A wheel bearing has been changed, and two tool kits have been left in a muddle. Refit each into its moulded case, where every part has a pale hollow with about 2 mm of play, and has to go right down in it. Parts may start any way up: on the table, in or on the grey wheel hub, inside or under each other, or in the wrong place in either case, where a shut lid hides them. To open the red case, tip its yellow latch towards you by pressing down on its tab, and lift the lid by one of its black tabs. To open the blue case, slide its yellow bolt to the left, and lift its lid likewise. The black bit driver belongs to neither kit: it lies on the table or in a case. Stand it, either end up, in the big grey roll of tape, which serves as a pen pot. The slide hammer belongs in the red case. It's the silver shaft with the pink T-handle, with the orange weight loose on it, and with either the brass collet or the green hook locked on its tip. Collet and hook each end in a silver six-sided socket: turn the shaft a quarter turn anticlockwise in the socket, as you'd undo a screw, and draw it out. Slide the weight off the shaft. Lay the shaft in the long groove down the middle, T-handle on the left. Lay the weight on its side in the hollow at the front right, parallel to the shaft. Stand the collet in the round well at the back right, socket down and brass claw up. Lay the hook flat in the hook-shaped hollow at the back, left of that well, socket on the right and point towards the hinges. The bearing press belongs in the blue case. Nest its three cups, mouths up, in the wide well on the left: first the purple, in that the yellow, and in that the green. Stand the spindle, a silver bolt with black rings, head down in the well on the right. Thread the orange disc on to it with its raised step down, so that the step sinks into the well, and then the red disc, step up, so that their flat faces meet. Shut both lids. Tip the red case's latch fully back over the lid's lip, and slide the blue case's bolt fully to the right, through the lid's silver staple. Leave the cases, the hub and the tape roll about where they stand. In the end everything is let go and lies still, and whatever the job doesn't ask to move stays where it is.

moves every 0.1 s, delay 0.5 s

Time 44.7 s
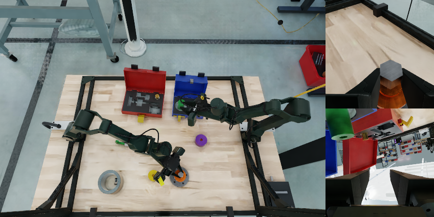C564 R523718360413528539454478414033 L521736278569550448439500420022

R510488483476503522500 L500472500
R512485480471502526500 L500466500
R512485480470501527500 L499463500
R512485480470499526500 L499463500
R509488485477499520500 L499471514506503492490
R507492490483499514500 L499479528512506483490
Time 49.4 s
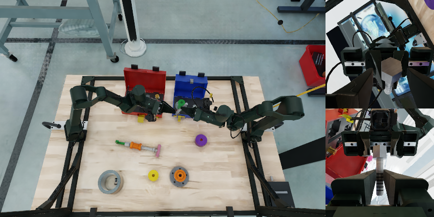C564 R524709352407504537477416451012 L511711350594500465517587547037

R531532530519507458490
R524527523514504467490
R517524516510502476490
R507521508505501488490
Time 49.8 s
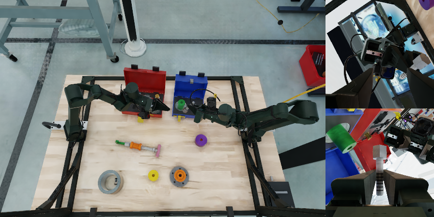C564 R534721362421530553440450438012 L507711351594500465518587547037

R502519504501501496490
R501512500
R501504500
hold
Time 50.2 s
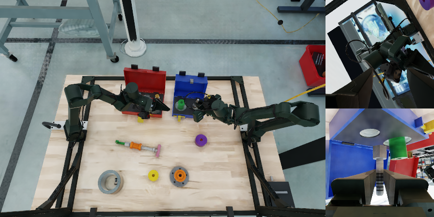C564 R544732372442549565424496436011 L507711351594500465518587547037

hold
hold
hold
R500502500
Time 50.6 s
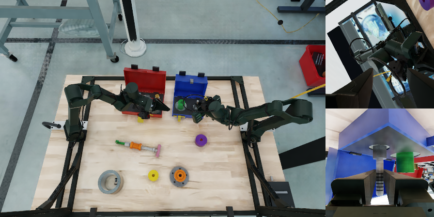C564 R545737373445550566423500436012 L507711351594500465518587547037

R500504500
R500506500
R500506500
R500507500
R500510500
R500513500
R500508500
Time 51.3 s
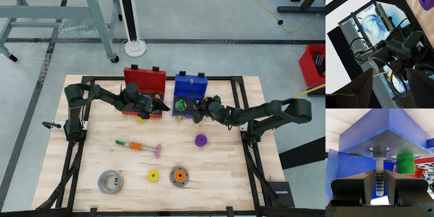C564 R545738373445550566423500436012 L507711351594500465518587547037

R500503500
hold
hold
hold
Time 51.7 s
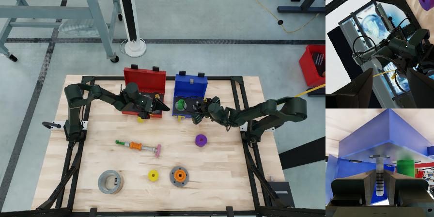C564 R545742373445550566423500436012 L507711351594500465518587547037

R500500500500499500514 L503505486491502509500
R500499500500500500513 L505509473483504516500
R500500500500500499511 L508514456474506527510
L509516448469506534510
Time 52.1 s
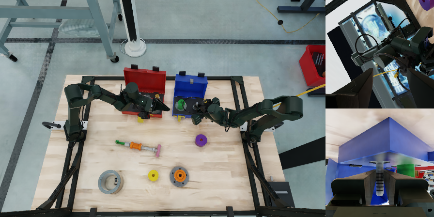C564 R545743373445550566423500436012 L507711350593501464517588545037

R500486500 L510518442468505538512
R500472500 L510519441470503540507
R496466497490498501509 L510517442473501541510
R493466494479496502509 L510518442476499543507
R490471491467497503518 L510518441480497544510
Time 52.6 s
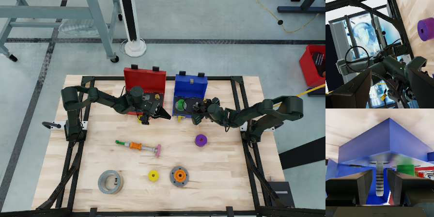C564 R545743373445551566423500436023 L510717335588518455487598516046

R488477488460498503513 L509518440483496545507
R488480487456500504520 L508518443487495544510
R488480487455502504513 L508517444490494543507
R489481487455505505519 L507511458495495532507
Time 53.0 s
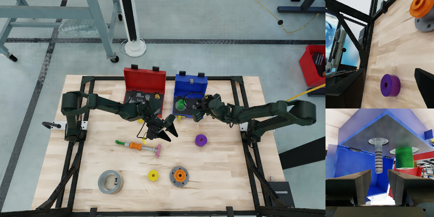C564 R543730371443562554425487435034 L514725309566547441431569478060

R489481487455507505512 L505508472498496522500
R491485490463506504513 L503504488500498510500
R494487493472505503507 L501502496500499503500
R497494496486503501500
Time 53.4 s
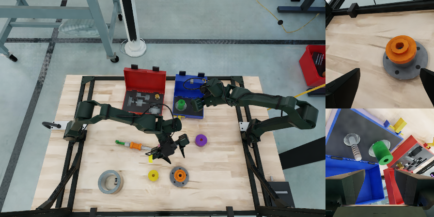C564 R538721366441580512424450458058 L518732286536567435408514464071

R499498499496501500500
hold
hold
hold
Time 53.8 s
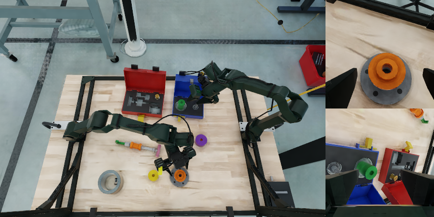C564 R535715363437575481425435493073 L519734281528571435408500461074

hold
L501507497
L502513496
L503517494
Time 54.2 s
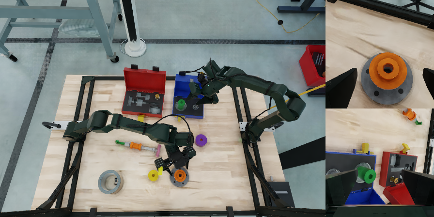C564 R535715363437575480424435495073 L519734281528571435408500461074

L503519493
L503517494
L502515494
L502508497501500500460
L501503499501500500460
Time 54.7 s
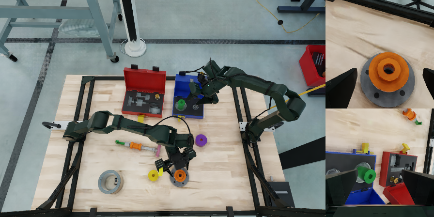C564 R535715363437575480424435495073 L519738280528571435408501461074

L501500500500500499460
L500500500500500499460
L500500500500500500460
L500499499500500500460
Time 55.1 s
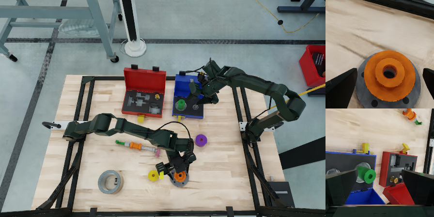C564 R535715363437575480424435495073 L520744278528571436408501461062

hold
hold
hold
hold
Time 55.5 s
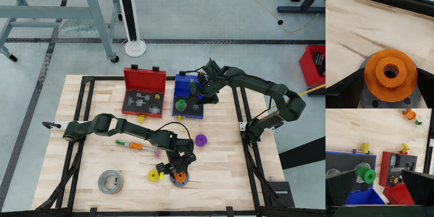C564 R535715363437575480424435495073 L520744278528571436408501460056

R493501494491501501500 L500492500
R486500488482503501500 L500483500
R479499483472505501500 L501481517507502489490
R476500481468506500500 L501485534514503477490
R480500484474505499500 L501488550522503468490
R486500489481503498500 L501488556527501465490
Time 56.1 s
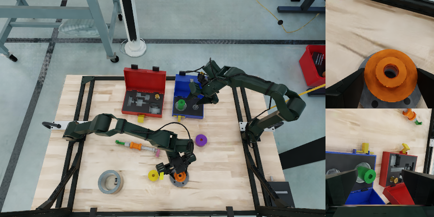C564 R534715362436573476425434500073 L520742278528571436408501461056

R493499495491501499500 L500486558530500466490
R498499499 L500487559532500469490
L500486560534498472490
L499486560535495473490
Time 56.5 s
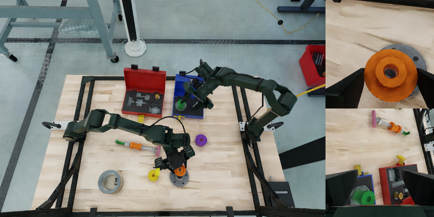C564 R525716355435561455425441530073 L520736292549572450413538468056

L499485560536492476490
L499484561537490479490
L498485561536488483490
L497485559535486485490
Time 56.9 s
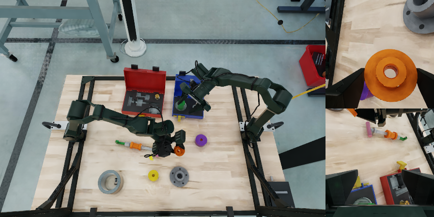C564 R524716354435559453425444534073 L520731313574563476434575492056

L498489544526488490490
L498493531518491494490
L500497514508496498490
L500498505503498500490
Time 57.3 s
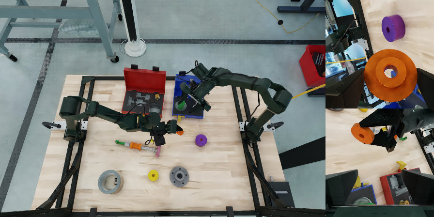C564 R524715354435559453425444534073 L519725336591540513458586530056

hold
hold
hold
hold
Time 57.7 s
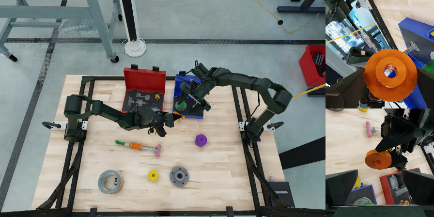C564 R524715354435559453425443534073 L519722350591525533461579548056

hold
hold
R495505496499501501500
R490509491
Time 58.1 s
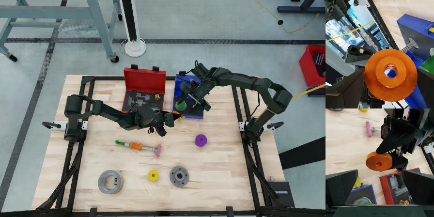C564 R524716354434559453425443533073 L519722350591525533461579548056

R488512489
R487512491
R488512491
R489511492
R494507495499500500460
R498503499499500500460
R500501500500500500460
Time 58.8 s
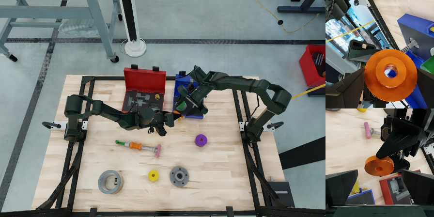C564 R519720350434558453425443534073 L519722350591525533461579548056

R500501500500500500460
R500501500500500500460
R501501500500500500460
hold
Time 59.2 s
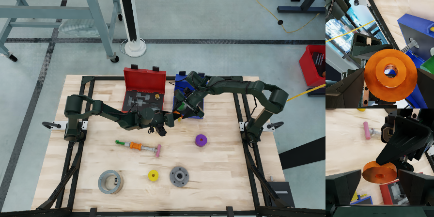C564 R517722348434558453425443534056 L519722350591525533461579548056

hold
hold
hold
L500501500500500500517
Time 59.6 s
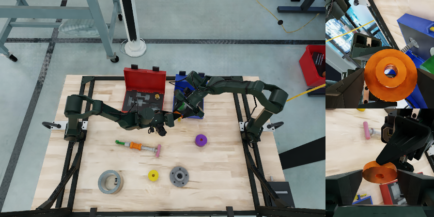C564 R517722348434558453426443534056 L519722350591526533461579548056

L499500500500500500517
L500499499500500499515
L499501499
R506496506503500500490 L489500496
R513493511507500500490 L478498493
R520497516521497498490 L477496492
R523503519533494496490 L480497493
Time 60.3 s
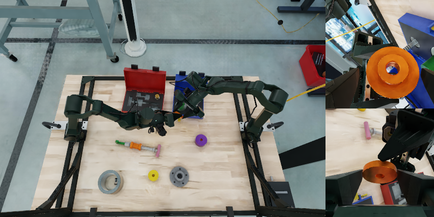C564 R517722348434558453425443534056 L519721350591524533462579548071

R525506521539491494490 L489499496
R525507522540489492490 L496501499
R525507521540488490490
R525506521539488488490
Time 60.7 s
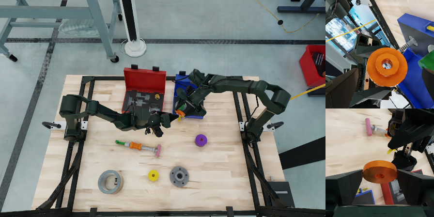C564 R522721352435563459425440527056 L512720348591524533462579548071

R526506522537487486490
R526506522537486484490
R525506520534487483490
R523507519531489483490
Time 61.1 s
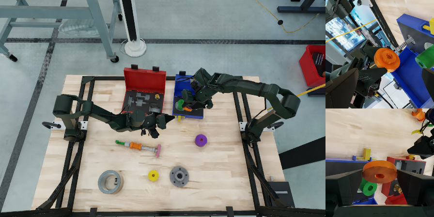C564 R532724360446584491419445480056 L510719347591524533462579548071

R514510512519493489490
R506514505508497495490
R501510501
R500504500
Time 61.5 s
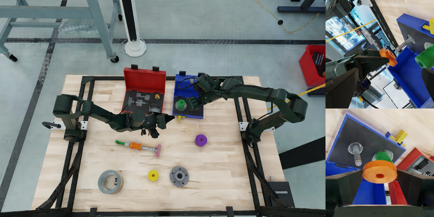C564 R543726370464589529420487441056 L510719347591524533462579548071

hold
hold
hold
hold
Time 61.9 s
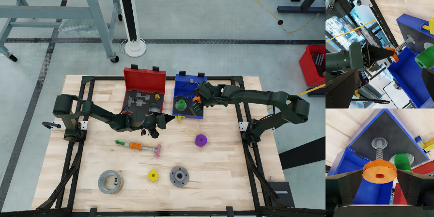C564 R546730372468587538423500436056 L510719347591524533462579548071

R500501500
R500502499
R501504499
R501506500
R500506500
R500506500
R500511500
R500515500
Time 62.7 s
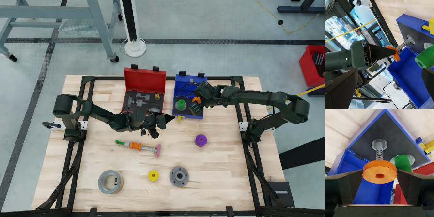C564 R546731372468587538423500436056 L510719347591524533462579548071

R500516500
R500517500
R499516500
R500516500
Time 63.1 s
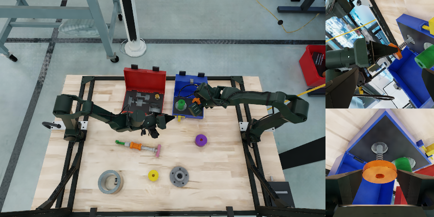C564 R546735372468587538423500436056 L510719347591524533462579548071

R500516500
R500516500
R500509500
R500503500
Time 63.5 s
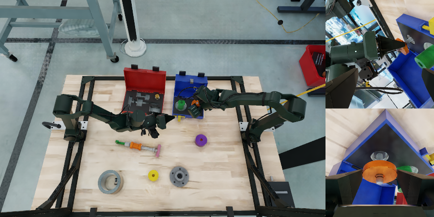C564 R546740372468587538423500436056 L510719347591524533462579548071

hold
hold
hold
hold
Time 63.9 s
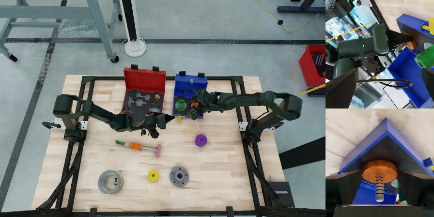C564 R546746372468587538423500436056 L510719347591524533462579548071

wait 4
R500500500500500500514 L490499499493499501500
R500499500500500500513 L481499497486498501500
R500500499500500500511 L471499497477495502500
R500500499 L466498496473494502500
R501487500 L472498497478494501500
R501474500 L481499497486496501500
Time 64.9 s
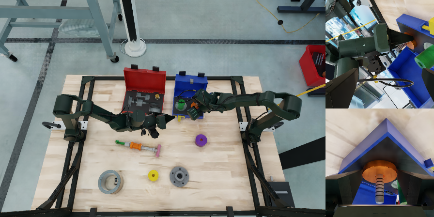C564 R546746372468587538423500436061 L507719346591527533460581543071

R491466506505502501494 L492499499494498500500
R483467511509504501494 L498500500
R465473505505503501492
R451480497498500500500
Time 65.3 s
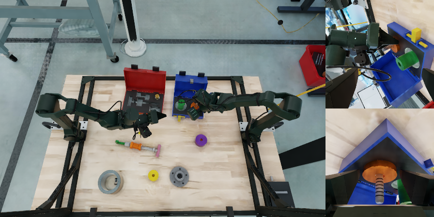C564 R546743372468587538423500436067 L496719345587538530457589512071

R458487494494499500500
R472492494494498500500
R488498496497499500500
R495499498
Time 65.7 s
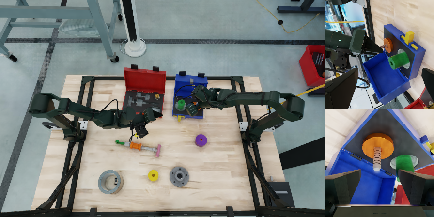C564 R536731374469584545421504439059 L495718345587539530457590509071

hold
hold
hold
R499506502
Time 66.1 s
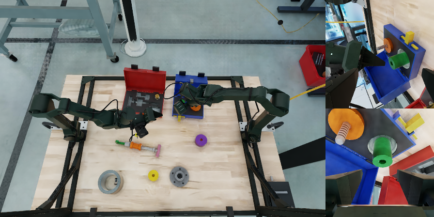C564 R526729372469587539422501437058 L495718345587539530457590509071

R497513504
R497518504
R497519504
R497518503
R497515503
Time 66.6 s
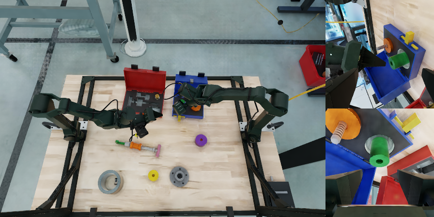C564 R526730372469586539422500437058 L495718345587539530457590509071

R499509502500500499460
R499503501500500500460
R500500500500500500460
R500501500500500500461
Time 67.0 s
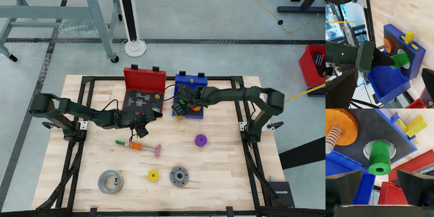C564 R525737374469586540422500438058 L495718345587539530457590509071

R500501500500500500461
R500500500500500500461
hold
hold
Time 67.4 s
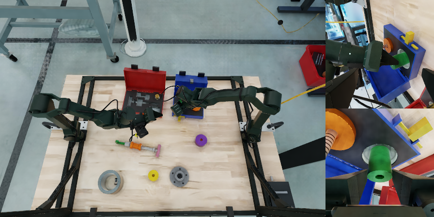C564 R525739374469587539422501438040 L495718345587539530457590509071

R500491500
R501483499
R500480490500494499490
R499480480499488499490
R499489458499475499490
R498498441499465499490
R499504432501459499490
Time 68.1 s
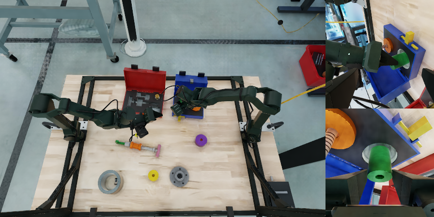C564 R525736374469587539422501438040 L495719345587539530457590509071

R499503433501459500490
R499505439501463501490
R499508445501467502490
R499518469501481501490
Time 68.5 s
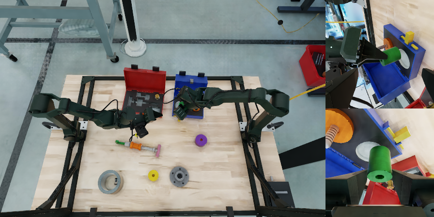C564 R525732356459588524450500413040 L495719345587539530457590509071

R499527490500493501490
R499525500
R500518500
R500508500
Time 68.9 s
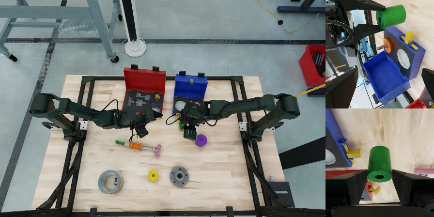C564 R525735333451587502497500400040 L495719345587539530457590509071

R500503499
hold
hold
hold
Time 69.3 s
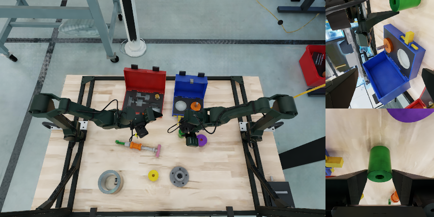C564 R525743332450587500500500400040 L495719345587539530457590509071

hold
R500500500501500499514 L501498500485498497500
R500499500500500500513 L501498500469495495500
R500499500500500500511 L502497499455491493500
L503497498449489493500
R500488500 L503497497446488495500
R501477500 L503497497446487496500
